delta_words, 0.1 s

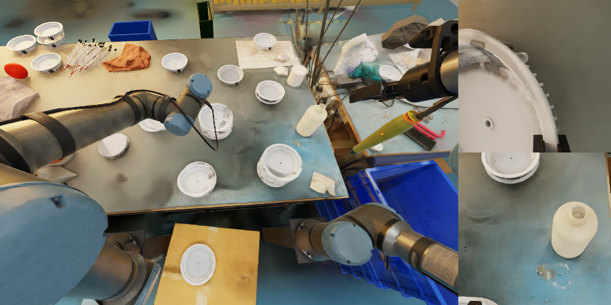R 401 340 334, -6 87 48, 99 2 10, 87. L -218 631 450, -46 87 19, 75 49 -45, 10. Camera 766, 4 91 42, 100 -4 0

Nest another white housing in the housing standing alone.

L left 82 down 22 away 69 tipaway 5 ccw 12 tipleft 2 close 10
